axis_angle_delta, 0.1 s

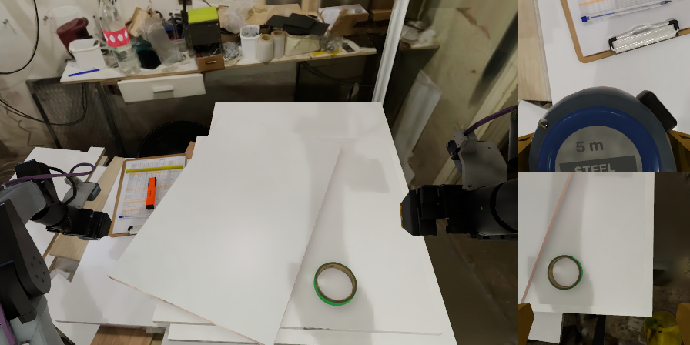R 272 -273 304, 47 2 -88, -1 -100 -2, 93. L 432 431 8, 34 -6 -94, -13 -99 2, 74. Camera 6 -2 712, 65 1 -76, 1 -100 -1

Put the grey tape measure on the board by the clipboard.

left position: 1.5 -0.4 -6.1; rotation: -0.05 -0.85 -0.53 4.8; gripper: 3.3
